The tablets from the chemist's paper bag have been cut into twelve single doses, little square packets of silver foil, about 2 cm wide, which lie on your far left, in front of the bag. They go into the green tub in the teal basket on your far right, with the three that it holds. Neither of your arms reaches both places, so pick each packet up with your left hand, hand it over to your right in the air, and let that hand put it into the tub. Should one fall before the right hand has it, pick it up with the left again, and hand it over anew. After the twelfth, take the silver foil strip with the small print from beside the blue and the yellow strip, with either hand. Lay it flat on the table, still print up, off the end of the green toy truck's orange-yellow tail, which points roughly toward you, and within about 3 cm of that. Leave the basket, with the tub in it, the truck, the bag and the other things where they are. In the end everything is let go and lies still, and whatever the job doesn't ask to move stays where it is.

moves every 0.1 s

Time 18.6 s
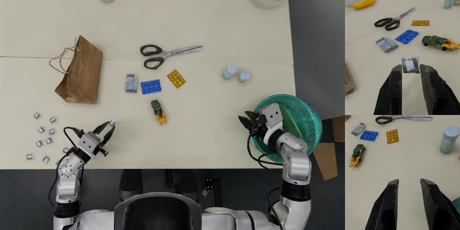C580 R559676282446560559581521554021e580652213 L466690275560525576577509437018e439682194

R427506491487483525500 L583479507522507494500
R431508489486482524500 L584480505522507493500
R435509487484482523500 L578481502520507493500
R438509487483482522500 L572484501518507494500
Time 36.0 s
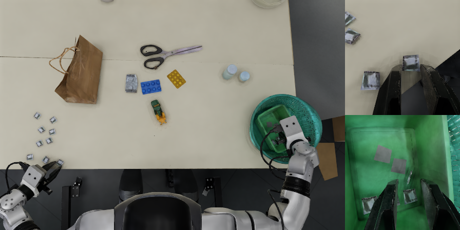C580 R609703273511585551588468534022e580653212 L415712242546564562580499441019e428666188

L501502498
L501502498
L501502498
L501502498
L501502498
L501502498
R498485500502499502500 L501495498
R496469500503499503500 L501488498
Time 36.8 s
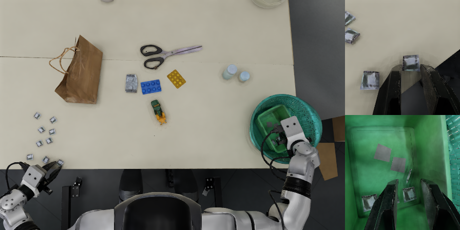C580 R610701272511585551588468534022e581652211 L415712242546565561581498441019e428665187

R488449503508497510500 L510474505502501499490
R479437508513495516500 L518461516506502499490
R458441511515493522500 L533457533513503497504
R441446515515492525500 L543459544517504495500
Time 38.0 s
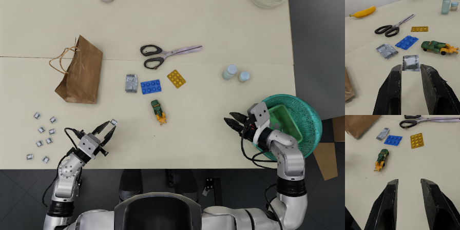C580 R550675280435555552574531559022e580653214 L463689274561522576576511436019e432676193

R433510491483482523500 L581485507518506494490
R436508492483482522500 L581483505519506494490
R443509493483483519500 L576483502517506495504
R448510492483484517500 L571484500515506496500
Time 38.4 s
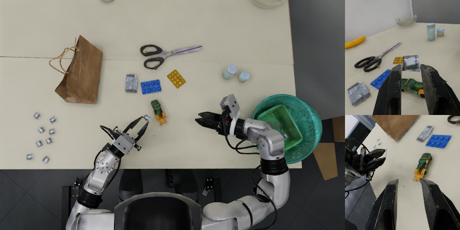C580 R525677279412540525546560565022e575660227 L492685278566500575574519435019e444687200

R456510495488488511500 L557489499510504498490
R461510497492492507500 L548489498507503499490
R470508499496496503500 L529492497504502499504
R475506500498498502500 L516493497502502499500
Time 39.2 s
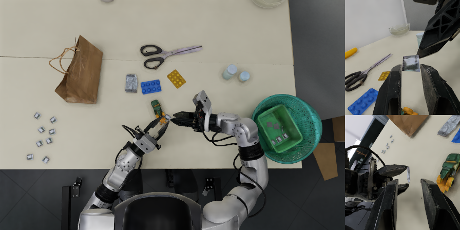C580 R508683279408536515537569562022e567668235 L506683278568496574572522435019e451691205

R489497499 L504493498502501499490
R491497498 L502495499
R494495498501498502478 L501497499501500499504
R496494498501498502478
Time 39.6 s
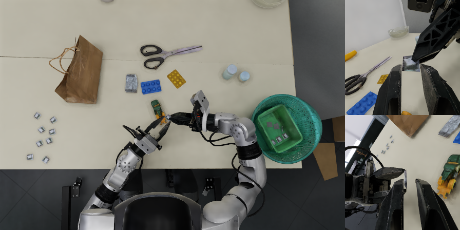C580 R507684279408536514536570562007e566668236 L506682278568494573572523435019e451691205

R496495498501498502490 L500499500501500500490
R497496499
R497497499 L501499500500500500504
R497497499
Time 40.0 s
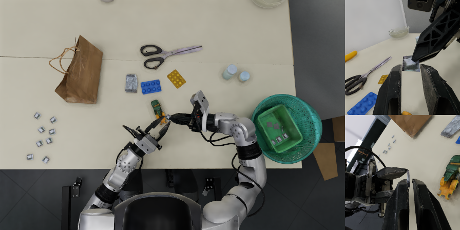C580 R507683279407535514536570562003e566668236 L506682278568494573572523435019e451691205

R497497499 L500500500500501500490
R498497499
R498497499 L500499500500501499504
R498498499
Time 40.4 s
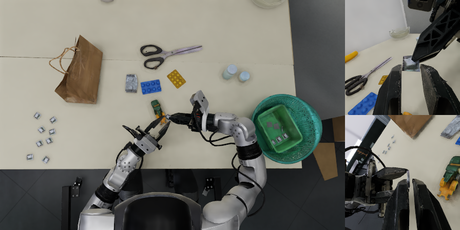C580 R506683279407535514536569563003e566668236 L506682278568494573573523435019e452691205

R498499499 L501501499500500500490
L501501499
L501501500500500500504
hold
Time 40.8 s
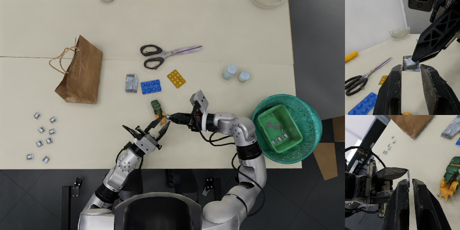C580 R506683279407535514536569563003e566668236 L506682278568493573573523435019e451691205

L500501500500500500490
hold
L500501500500500500504
L500500499500500500514
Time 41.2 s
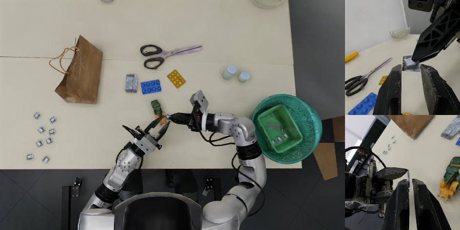C580 R506683279407535514535569563003e566668236 L506682278568493573573523435020e451691205

L500500499499500500510
R508498500500501499498 L486503493498498500506
R519498502501503497498 L472505487497495500500
R529496502504507494498 L455506489493488498500
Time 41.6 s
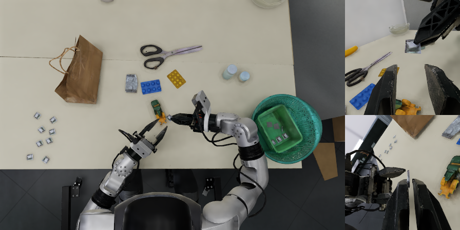C580 R508682279407534513535569563003e567667236 L503684275567496574573521435029e450690201

R534496502507509492498 L447503496491482497500
R543493502511513487498 L439504503487476496508
R549490504514516484498 L435507505485474497508
R558487505516518480498 L433509507484473497505
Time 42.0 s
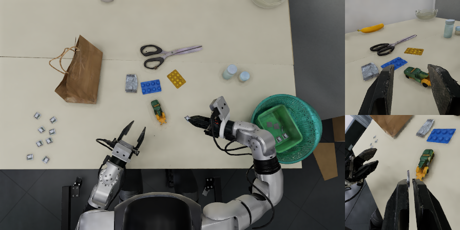C580 R524681278417547531555555563003e575662225 L482687274544508589589508455036e448686190

R561485505516519479498 L433510507484473497500
R568484505516519477498 L432512506483472497500
R573484505516519476498 L432514504482472497500
R580485505515518474498 L432516502482472497500
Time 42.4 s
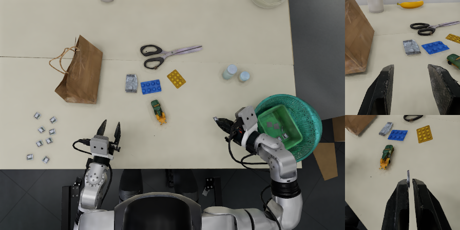C580 R547679277439559553578530555003e580655212 L460690277515524596599498485036e448685189

R584485505514517473498 L432517501482472498500
R588488502510516472498 L432518499482472498500
R590490501507515472498 L431520497481472497500
R591497498502513472498 L431523495480472497500e490504528
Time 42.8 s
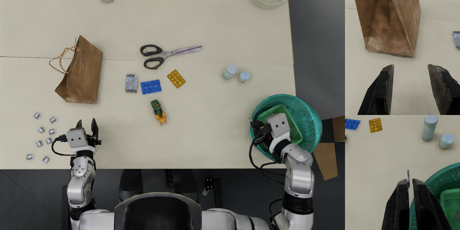C580 R574677277467567566590502543003e581650205 L438695279487542590598494517036e447688197

R590504496499512473498 L431525492479472496500e489502530
R576519494496509476498 L437524491481474497500
R563534492493508479498 L441522490483476497500
R542540492492506483498 L450518491486481498500
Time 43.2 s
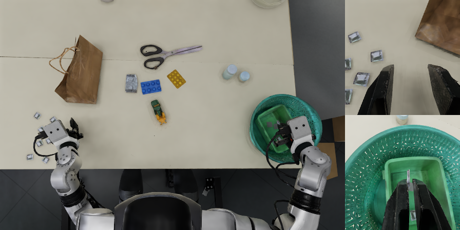C580 R595682276487574566592484536003e581648205 L421702278469558575591495542036e445689207

R530539493492505486498 L455515492489484499500
R517525494494503491498 L471509493493490500500
R513512495496502494498 L483504494496494501500
R510503495498502495498 L490499496499496501500
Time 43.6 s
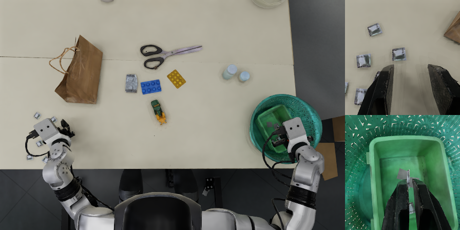C580 R600692274495578562591479535003e581650206 L413706277462566565585497552036e443687211

R510500497499502495498 L492497497500497501500
R509499498499501496498 L492497498
R509498498499501496498 L493498498
R507499498499501497498 L495498498
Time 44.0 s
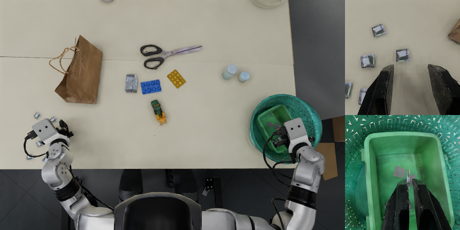C580 R602692274498579561591477534003e581650206 L411706276461566564584498554036e443687211

R503499499 L496498499
R502498500 L498498500
hold
hold
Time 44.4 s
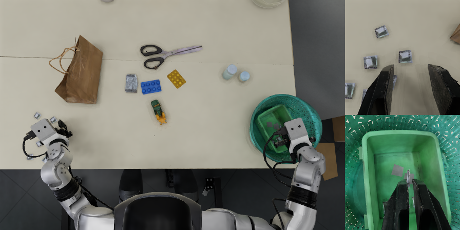C580 R602692274499579561591475534003e581650206 L410705276460566564584498554036e442687211

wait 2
R502508501498501498498 L496506503
R503516502496501495498 L493512506500499501500
R503524501493502493498 L491517508
R504529499492502492498 L493519509
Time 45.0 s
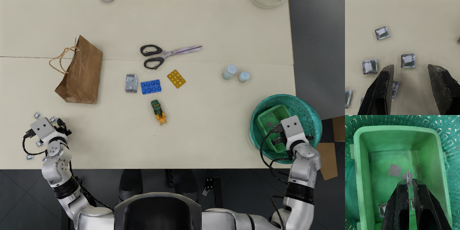C580 R603696275505581558590471534003e581651208 L408709278459565564583499556036e442687211

R502529497492503493498 L494515506
R501527496492502494498 L497511504
R501517496494501497498 L499506503
R500509497497500499498 L500505502
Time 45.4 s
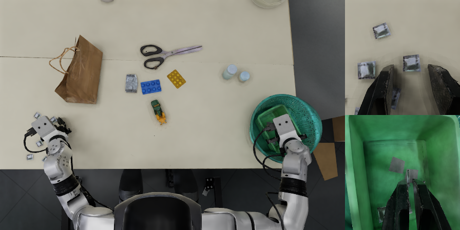C580 R604703275511585552588468534003e581653211 L407712279458565563583499556036e441687212

R500505498499501500520 L501502501500500500475
R499503499500500500520 L501502500499500500475
R498502500500500500514 L502502500499500499486
R498501501 L502502500499500499493
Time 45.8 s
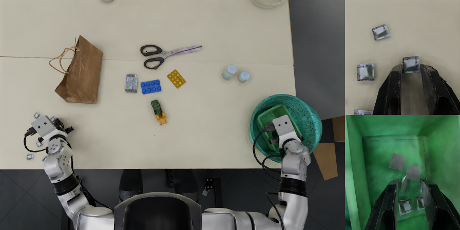C580 R604703274512585552588467534021e580653211 L407712280458565563583499556019e441687212

L501502500500500499493
L501502500500500500493
L501502499
L501502499
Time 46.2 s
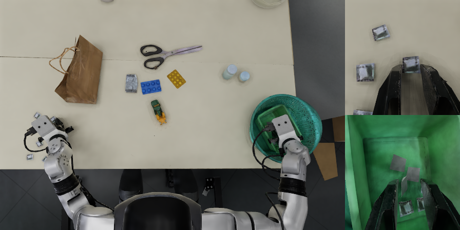C580 R604704274511585552588467534021e580653211 L406712280458565563583499556019e442687212

L501502499
L501502499
L501502499
hold
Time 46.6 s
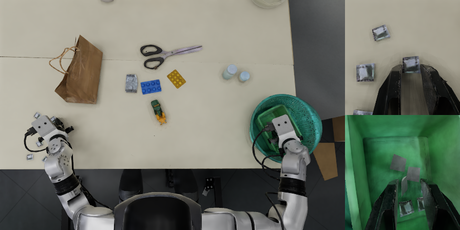C580 R604704274511585552588468534021e580653211 L406712280458565564583499556019e442687212

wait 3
L501494499
L501487499
R499485500501499502500 L511473500502504500490
R497470500503499503500 L520459503507508501490
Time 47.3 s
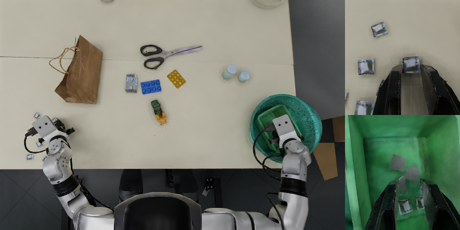C580 R604703274511585551588467534021e581653211 L408711278459567562584500555019e442687212

R490450502508497511500 L535455505514515503490
R483438506513495517500 L546460504517521503490
R463439509514493523500 L555467504519524504504
R446441513515492525500 L563469508521527504500
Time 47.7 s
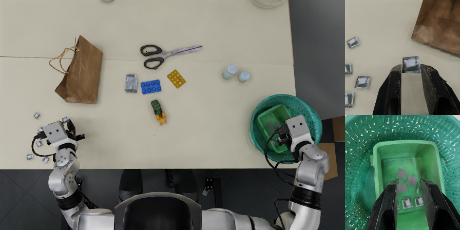C580 R597684275493579561591481536021e581646207 L425699278476555580595496532019e443687203

R430463511510490528500 L566474507521527504490
R423479509507489528500 L566474507522527504490
R420493507502487529500 L567475506523528503504
R419499504498486529500 L568476505523528503500
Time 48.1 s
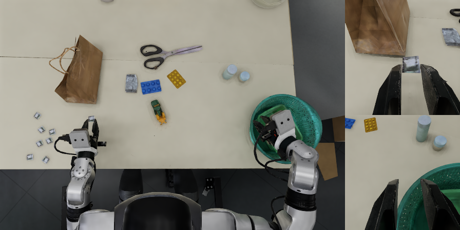C580 R571676279461565565588506547021e581649208 L447694278502536593600495499019e445686193

R423504500492485528500 L568477504522528504490
R425506497489484527500 L569479502521528504490
R430506495487484525500 L567482500520527504504
R432509492485483525500 L568483498520527504500
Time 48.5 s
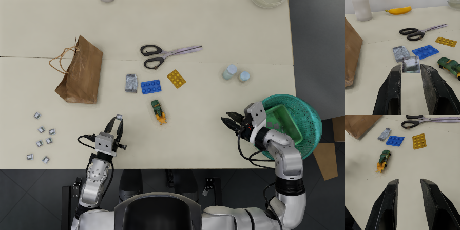C580 R545675280432554549571535561021e580654216 L470688279532515594594503467019e446686192

R437510491483482523500 L568484498520528504490
R440510491482482522500 L569485497520528504490
R447510491483483519500 L564487496518525504504
R452510491484484517500 L560488495516523503490
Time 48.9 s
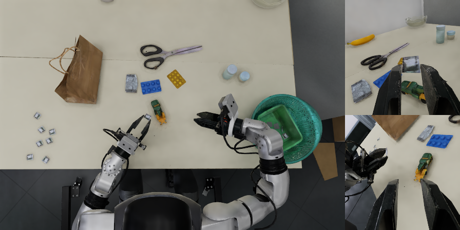C580 R526677279414542528549558565021e576660227 L491685279557500582581515444019e447688199

R459509495488489512500 L551490495510516502493
R463510498492493507500 L545491496506510501494
R471509500496497503500 L527494497503504500493
R476505500498498502500 L513496498
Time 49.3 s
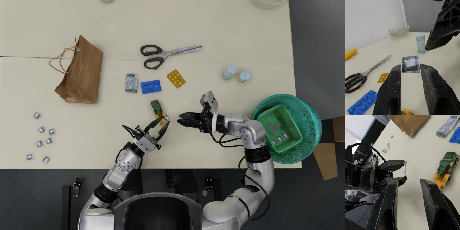C580 R513681279408536515537569563021e570665234 L506683278568495573572522435019e451691205

R481503500 L503497498
R482501500 L502495499
R485500500 L501495499
R487498500 L501495500
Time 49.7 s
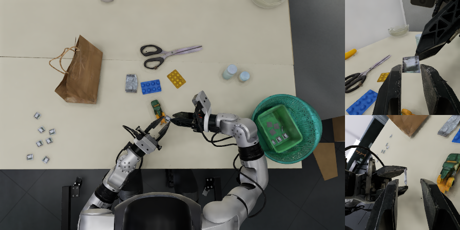C580 R508684279408536515537569562021e567668235 L506683278568495573572522435019e451691205

R490497499 L501495500
R492497499 L501496500
R494495498500498503479 L501498500
R495495498500498503479
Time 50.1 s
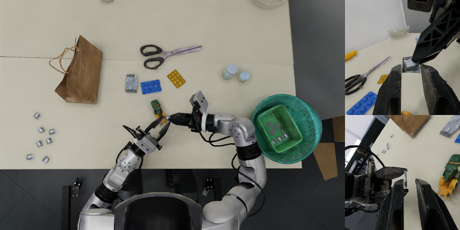C580 R506684279408535514536569562007e566668236 L506682278568494573572523435019e451691205

R497495499500499502491
R498497501
R498497501
R498497500
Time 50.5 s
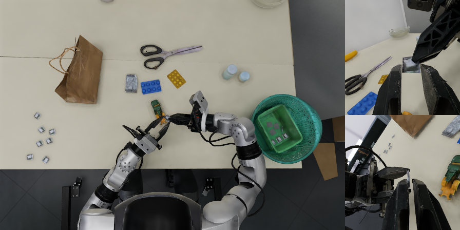C580 R506683279407535513535570562003e566668236 L506682278568494573573523435019e451691206

R498498500
R499498500
hold
L500500499500500500514
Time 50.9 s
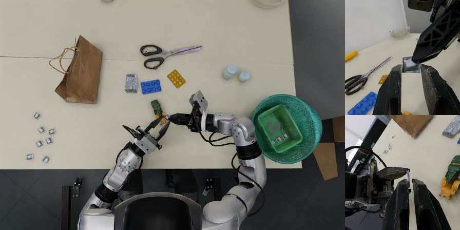C580 R506683279407535514535570562003e566668236 L506682278567494574573523435019e451691206

L500500499500500500510
R507498500501500499498 L486503492499498500506
R516498499501501499498 L471506486497496499500
R528496500504505495498 L454507488493487498500
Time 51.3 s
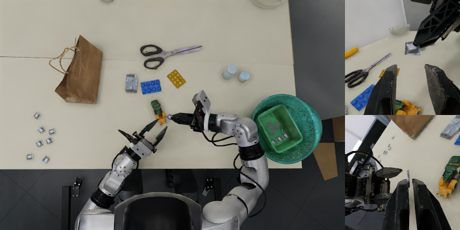C580 R508682279407535514536569563003e567667235 L503683275567495574573522435029e449689201

R535495501507508492498 L446504494491480495500
R544492500511512487498 L439506500488474495500
R551489501514515484498 L435509502486472495500
R560486502516517481498 L434510503485471495508
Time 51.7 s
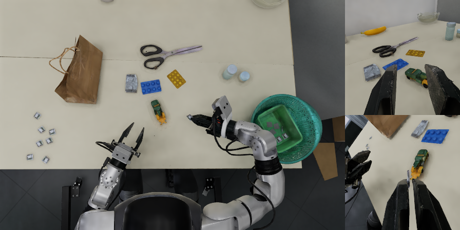C580 R524682279417546531554556562003e575662226 L484686273546502589588510454029e447685189

R564483504516517480498 L433511503485471495508
R571483504516517478498 L433513500485471495500
R577484504515517476498 L433515495484471495500
R581483504514516474498 L434517489483471495500
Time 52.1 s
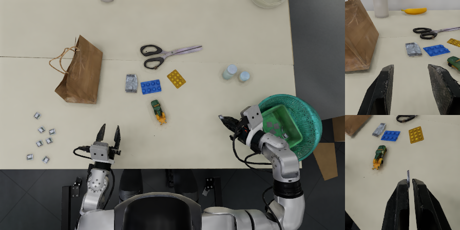C580 R551679279442559556580528554003e580653212 L459690273511518598599497489036e448682183

R584483504512515474498 L435517484483471495500
R587488501508514474498 L436518477483471495500
R589492499505513475498 L438518472483471495500
R589499497501511475498 L441518467483471495500
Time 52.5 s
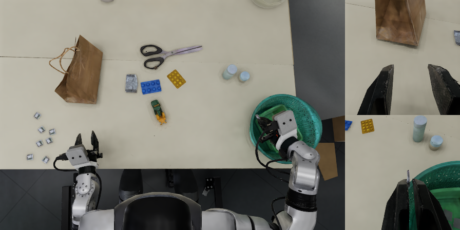C580 R579676279469567568591500542003e581648207 L439695267481536591597491524036e450681180

R588505494497510476498 L443518463483471495500
R576523492493508478498 L445519458482471495500
R563538489490507481498 L447519455482471495500e495494495
R542547488489505485498 L452518457483473496500e492494496
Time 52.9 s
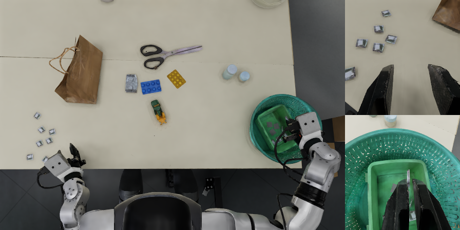C580 R603682279491573567592480534003e581647210 L421700254456553573583492556036e451681179

R528546487489504488498 L455517459484475496500
R515532489492503493498 L461514464487480497500
R510515492495502495498 L465512468489484497500
R507504494497501497498 L476507478493490499500
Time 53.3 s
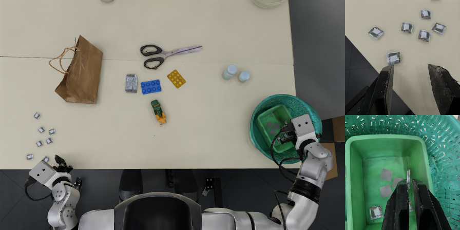C580 R607691277497578563591476534003e581650211 L411704246446563556570496571036e449680179

R506502495497501498498 L486504486495494500500
R505502495497501498498 L493501492497497501500
R505502495498501498498 L494501493497498501500
R504501496 L494501493498498501500
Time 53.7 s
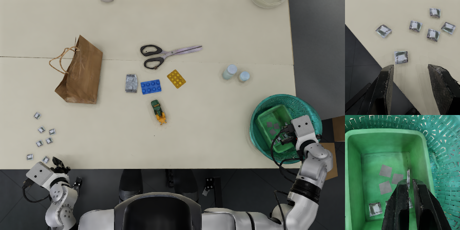C580 R608692276498579561591476534003e581650211 L409705244445565553567497574036e448680179

R503499499 L494500493498498501500
L495500494
L497500496
L499501498
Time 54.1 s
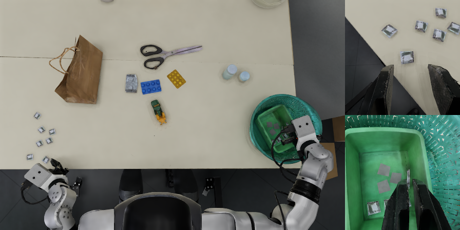C580 R608692276499579561591475534003e581650211 L408705242444565551566498575036e448679179

hold
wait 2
R501507501497501498498 L497506502500499500500
R502514502495501495498 L493512505500498500500
R503521501493502493498 L491516507
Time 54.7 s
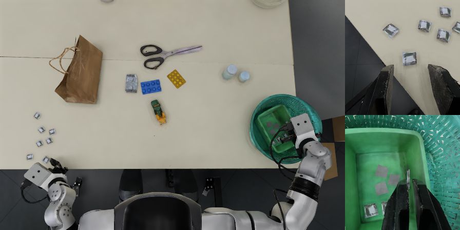C580 R609694277502580560590473534003e581650213 L406708243443565550565498576036e448680180

R504527498491503492498 L491517507500498500500
R502525498492503493498 L493514506
R501523497493502493498 L495510505
R500516497495501496498 L498506503
